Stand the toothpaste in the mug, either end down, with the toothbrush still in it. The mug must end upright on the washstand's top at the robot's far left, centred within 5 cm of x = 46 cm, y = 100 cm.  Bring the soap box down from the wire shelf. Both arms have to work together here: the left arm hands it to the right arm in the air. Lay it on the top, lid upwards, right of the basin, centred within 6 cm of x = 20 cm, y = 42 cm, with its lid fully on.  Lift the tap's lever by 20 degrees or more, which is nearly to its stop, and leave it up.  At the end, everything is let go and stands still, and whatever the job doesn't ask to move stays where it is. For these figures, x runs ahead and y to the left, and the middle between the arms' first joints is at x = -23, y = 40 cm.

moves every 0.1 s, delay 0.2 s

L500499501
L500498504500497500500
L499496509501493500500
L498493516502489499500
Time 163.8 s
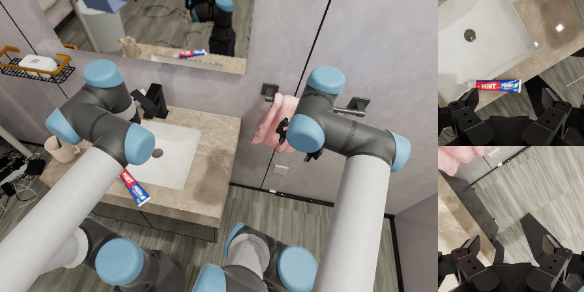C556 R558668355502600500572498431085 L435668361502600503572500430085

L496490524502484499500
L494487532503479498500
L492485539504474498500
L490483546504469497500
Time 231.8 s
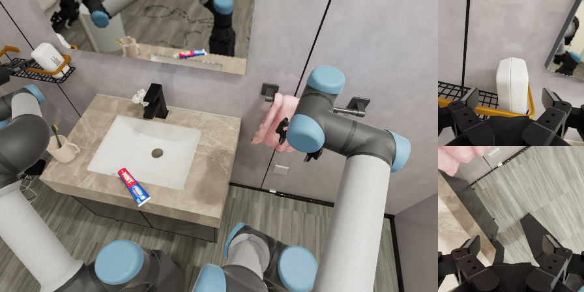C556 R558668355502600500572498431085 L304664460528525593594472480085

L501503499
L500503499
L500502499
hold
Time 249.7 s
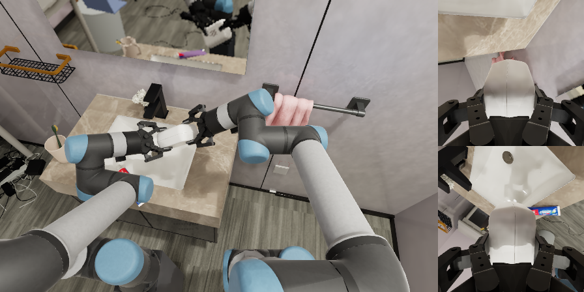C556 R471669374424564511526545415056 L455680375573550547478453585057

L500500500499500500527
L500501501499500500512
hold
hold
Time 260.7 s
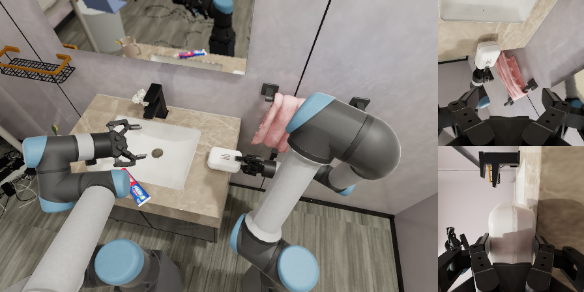C556 R516729380402500521500600500055 L438668365573550546478453586085

R500501500500500500525
R500500500500500500510
hold
hold
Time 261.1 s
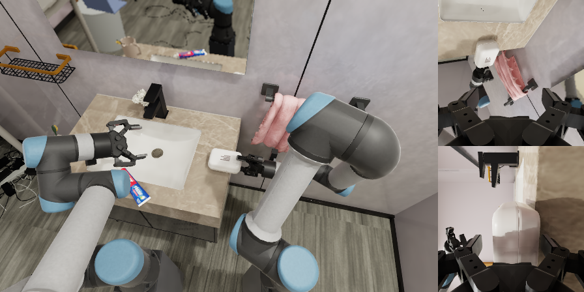C556 R516729380402500521500600500080 L438668365573550546478453586085

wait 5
R506500499
R511500498
R517500497
R521500496
R521500496
R520495497
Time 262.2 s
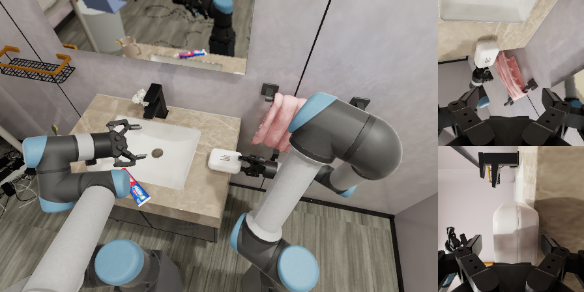C556 R519729379402500521500600500080 L438668365573550546478453586085

R518490497
R512481498
R507473499
R498476501
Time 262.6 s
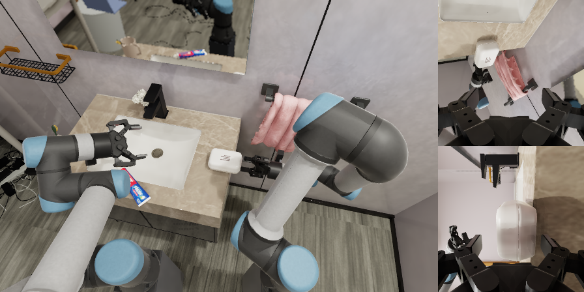C556 R523728378402499521499600500080 L438668365573550546478453586085

R491482503
R484489504
R480494505
R478497505
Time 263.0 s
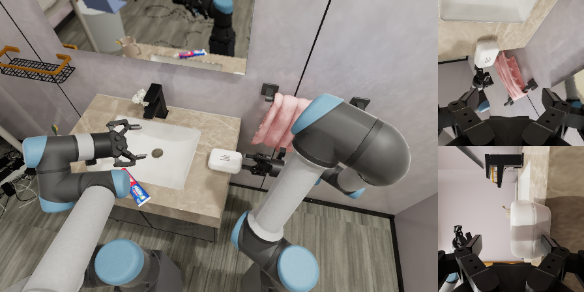C556 R522722378402499521499600500080 L438668365573550546478453586085

R477498505
R476499505
R476499505
R476499505
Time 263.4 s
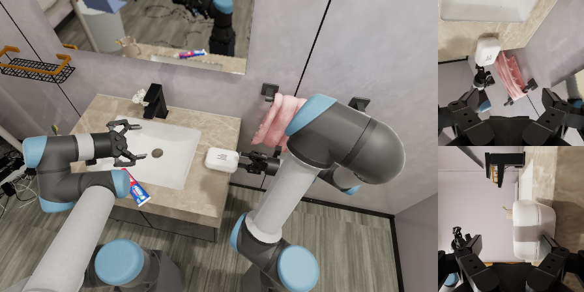C556 R516722380402500521499600500080 L438668365573550546478453586085

R476499504
R476499504
R476499504
R476499504
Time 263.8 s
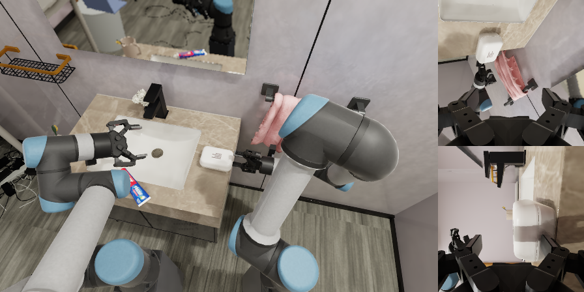C556 R511722381402500521499600500080 L438668365573550546478453586085

R481499503
R494490501
R506481499
R509461498500500499505
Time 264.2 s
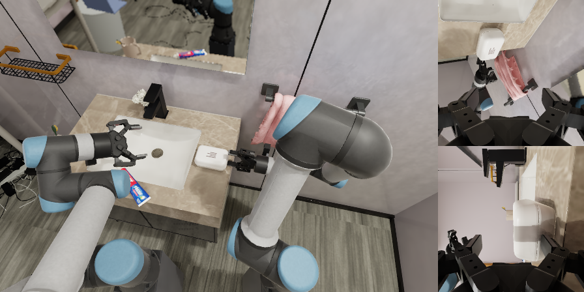C556 R506722382402500521499600500080 L438668365573550546478453586085

R508442499500500499505
R500429498500500499505
R491421497501500500505
R480419494
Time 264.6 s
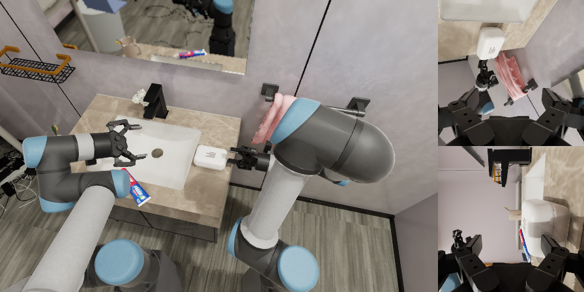C556 R508712381402500522500600499083 L438668365573550546478453586085

R471419492
R475438494
R481457495
R489475497
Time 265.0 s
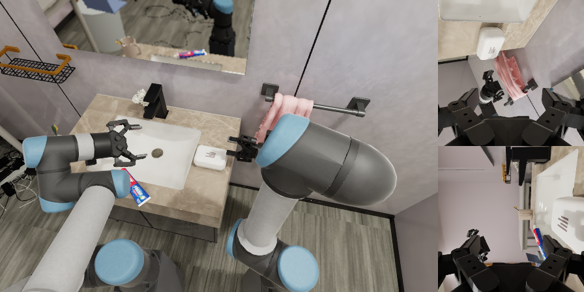C556 R503693380402500522499600500085 L438668365573550546478453586085

R494487499
R497493500
R499496501
R500498501
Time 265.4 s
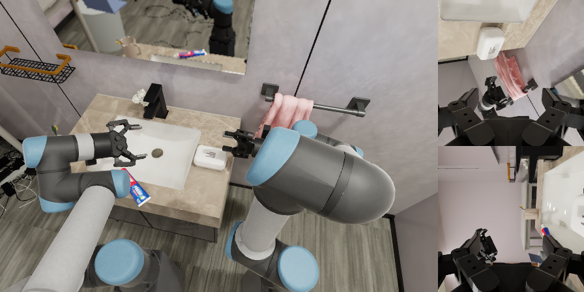C556 R501688379402499522499600500085 L438668365573550546478453586085

hold
hold
hold
hold
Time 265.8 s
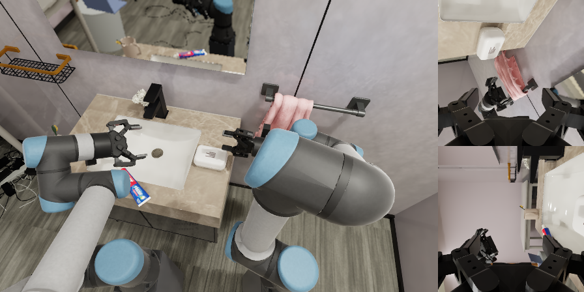C556 R500687380402500522500600501085 L438668365573550546478453586085

hold
R499501502
R494500509499501500500
R486499521499503500500
R476499535499506500500
R466498548499508500500
R454498560499511500500
R443498568499513500500
R432499573499515500500
